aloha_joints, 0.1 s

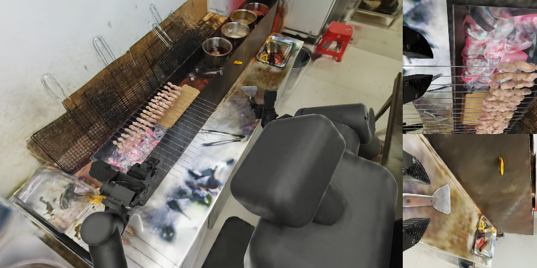R joints 32 -30 -15 -90 -55 -12 -39, 263 -688 118, 46 -80 -39, -86 -50 0, 50. L joints -36 25 -39 -95 130 45 55, 444 -62 260, 20 -70 -69, -1 -71 71, 24. Camera 102 188 1025, 28 -49 -82, -87 -50 0
[-0.621, 0.442, -0.678, -1.661, 2.266, 0.778, 0.968, 0.23, 0.565, -0.530, -0.254, -1.572, -0.957, -0.211, -0.685, 0.47]

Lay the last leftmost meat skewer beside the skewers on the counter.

[-0.622, 0.435, -0.683, -1.651, 2.255, 0.779, 0.959, 0.00, 0.565, -0.530, -0.254, -1.572, -0.957, -0.211, -0.685, 0.47]
